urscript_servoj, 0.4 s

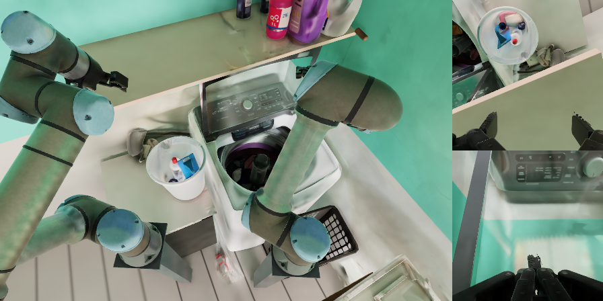R joints 61 -54 103 -187 -44 -32, 780 -337 -187, 80 39 -47, -43 90 1, 1. L joints 71 -127 113 -103 -82 -15, 369 331 65, 47 0 -88, 1 100 0, 88. Camera -175 -47 603, 53 3 -85, 5 -100 -1
servoj([1.0598, -0.9370, 1.7932, -3.2705, -0.7621, -0.5636]) # right
rq_move(253) # right
servoj([1.2465, -2.2177, 1.9693, -1.7989, -1.4306, -0.2656]) # left
rq_move(0) # left

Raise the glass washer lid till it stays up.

servoj([1.0835, -0.9124, 1.7508, -3.2696, -0.7802, -0.5412]) # right
rq_move(255) # right
